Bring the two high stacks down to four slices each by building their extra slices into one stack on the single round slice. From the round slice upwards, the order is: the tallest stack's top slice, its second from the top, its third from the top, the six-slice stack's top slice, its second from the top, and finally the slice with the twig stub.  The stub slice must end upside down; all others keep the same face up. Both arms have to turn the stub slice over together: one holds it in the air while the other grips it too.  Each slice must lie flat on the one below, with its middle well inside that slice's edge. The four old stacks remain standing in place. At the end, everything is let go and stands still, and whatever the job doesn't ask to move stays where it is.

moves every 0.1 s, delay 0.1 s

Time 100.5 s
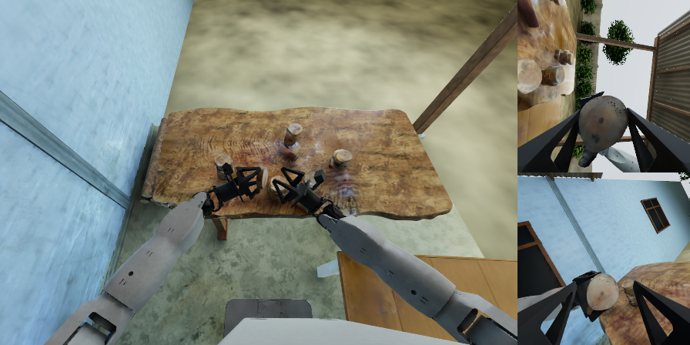C559 R515648337423467554535549580089e620637223 L503655340589487543482402507070e412639220 E500558

L504491502500500494490
L505493501499501496490e496496507
L503494501e493495507
L498495503
L496496504
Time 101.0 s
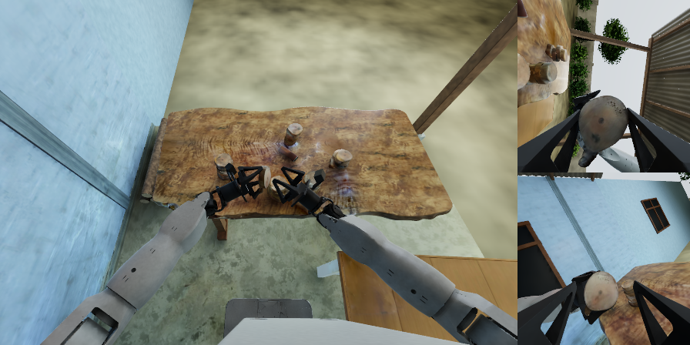C559 R515648338423467554536548580089e620637224 L505653340589481541475403508070e412638222 E500558

L498496502
L499496502
L499497502
L499497501
L499497501
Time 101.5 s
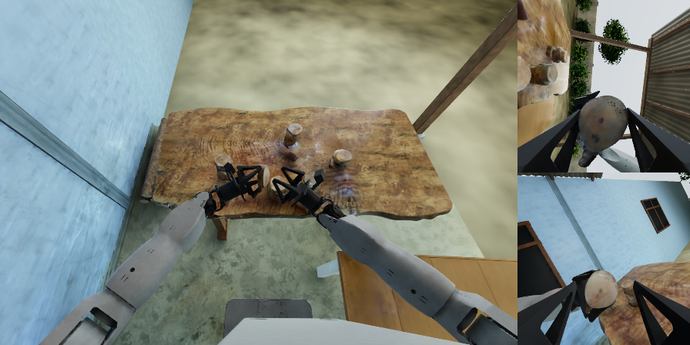C559 R515648338423467554536548580089e619637224 L504653340589481542476403508070e411638222 E500558

L500498501
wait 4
R490501499
R482503499
R484501499
R486500500
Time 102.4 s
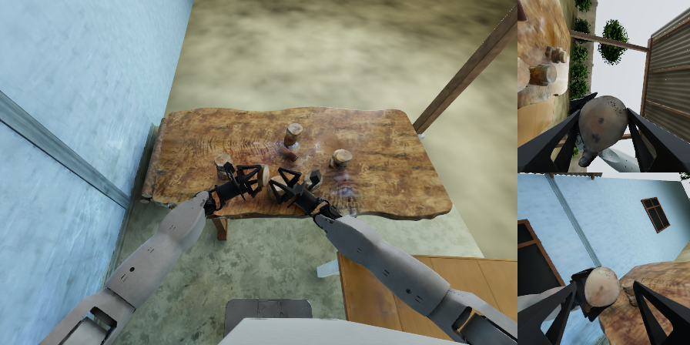C559 R511649337423467554536548580089e617638224 L504653341589481542475403508070e411638222 E500558

R489501503
R492501503
R492500503
R491500502
R492501503
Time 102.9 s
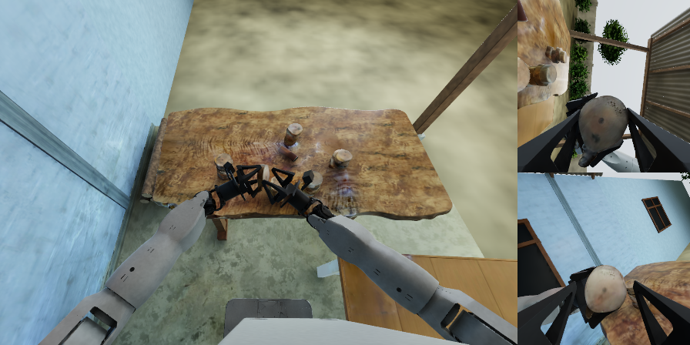C559 R506650338423467554535548580089e614640226 L504653341589481542475403508070e411638222 E500558

R492501502
R493501502
R495500502
R496500502
R497500502
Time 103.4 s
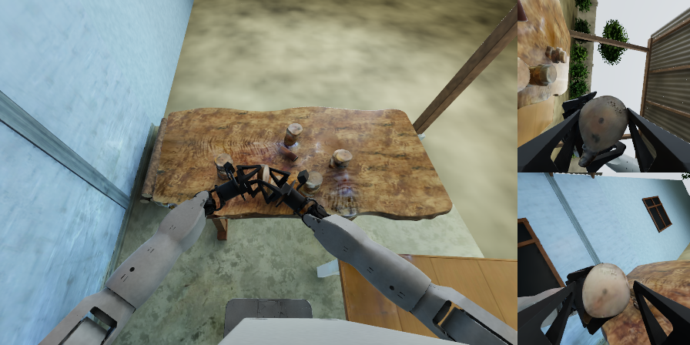C559 R503651339423467554535548580089e611641227 L504653341589481542475403508070e411638222 E500558

R498500501
Re496501497
Re497501497
hold
hold
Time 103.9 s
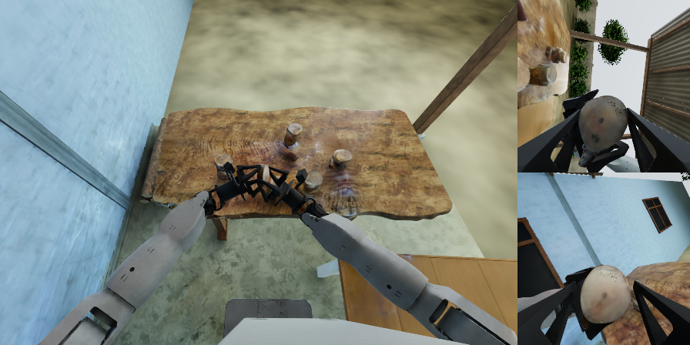C559 R502651339423466554536548580089e609641227 L504653341589481542475403508070e411638222 E500558

hold
hold
hold
hold
R500498501
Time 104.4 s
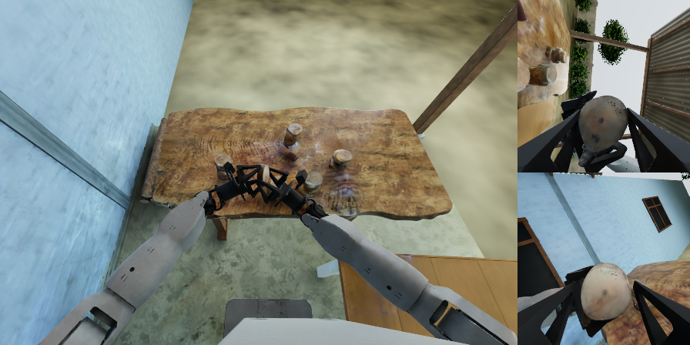C559 R502651339423467554536548580089e609641227 L504653341589481542475403508070e411638222 E500558

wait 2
R500498500501501500460
R500498500501501500460
R499499500500500500460
R499499499500500500460
R499499499500500500460
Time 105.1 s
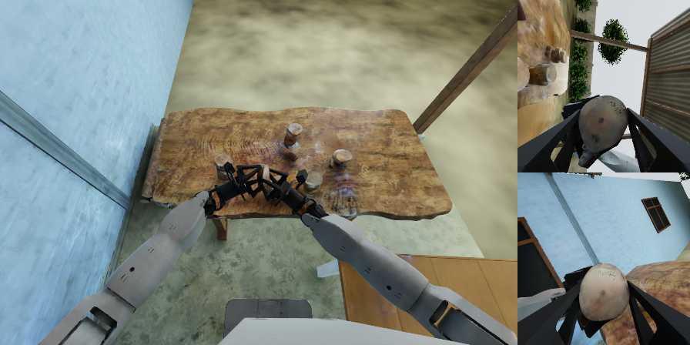C559 R502651339423467555536548580066e609641227 L504653341589481542475403508070e411638222 E500558

R499499499500500500460
hold
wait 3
L500499500500500500520
L500499500501500500520
L500499499500500500519
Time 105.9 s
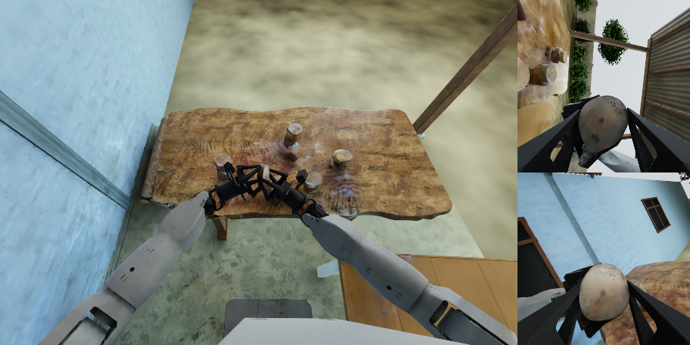C559 R502651339423467555536548580066e609641227 L504653341589481542475403508070e411638222 E500558

hold
hold
hold
hold
L488503503
L476506506501500501500
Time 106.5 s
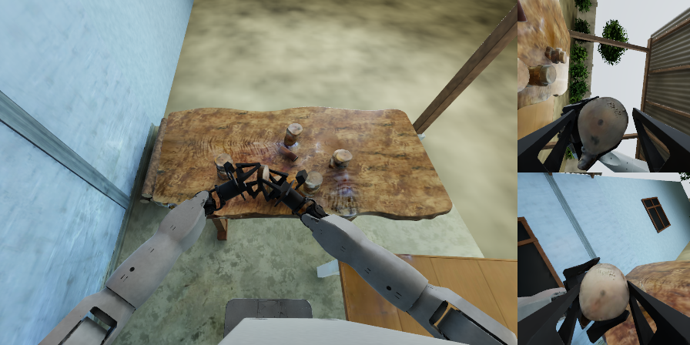C559 R502652339423467555536548580066e609641227 L503652341588480542475404507089e410638222 E500558

L471509507502499510500
L473507507504499518500
L476502505505499520500e466476506
L477501503505499520500e466475505
L476502500505500521500
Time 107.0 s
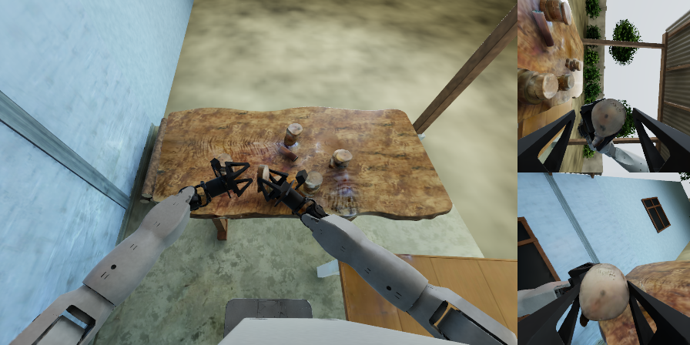C559 R502652339423467555536548580066e609641227 L492656344590498543496400502089e401632223 E500558

L477504497505499520500
L479503495505499520500
L480504491505500520500
L480503489505500520500
L478503489504499520500
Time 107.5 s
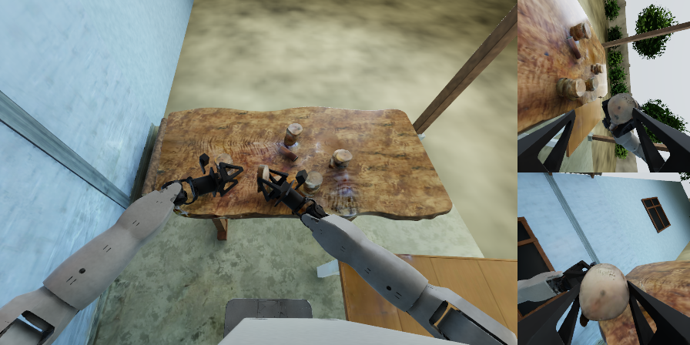C559 R502652339423467555536548580066e609641227 L483658342587523544528404495089e389623222 E500558

R495502506498500496490 L480502487504499520500
R489505511497501491490 L482501485505500520500
R482505518496501487490 L483501484505500520500
R479503523496501485490 L483501484504499520500
R477502526495502483490 L483501483504499519500
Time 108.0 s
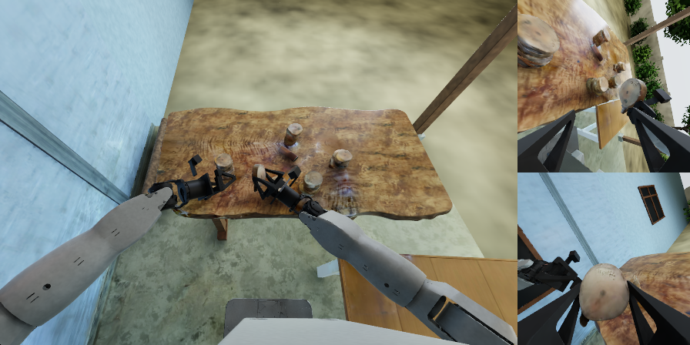C559 R498656342421479557543548577066e609641229 L474660336573549549561421488089e379612218 E500558

R475501525495502483490 L484501483504500519500
R473501523495501484490 L484502483504500520500
R474502523495501484490 L484501484504500520500
R475503525495502484490e476497526 L485501483504500519500e492488491
R475504526495502483490e473497527 L485501483504500519500e494491491
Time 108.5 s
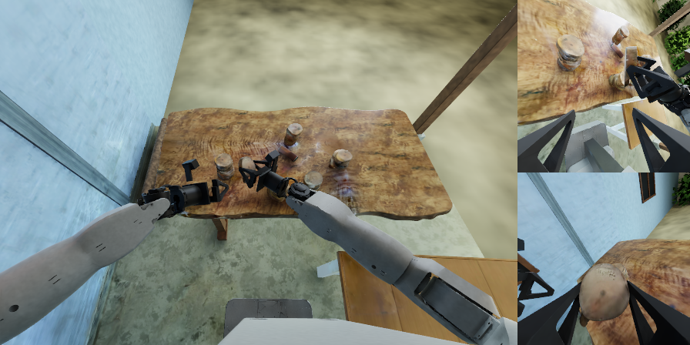C559 R486661355422515561561538569066e603639244 L464660329548568555586452484089e372603215 E500558

R473505524494502483490 L486503482504500519500
R473502525495501484490 L486501483504500519500
R473502525495501484490 L484501484504500519500
R474504526495502483490 L486502483503500519500
R473505524495502483490 L489502485502500515500
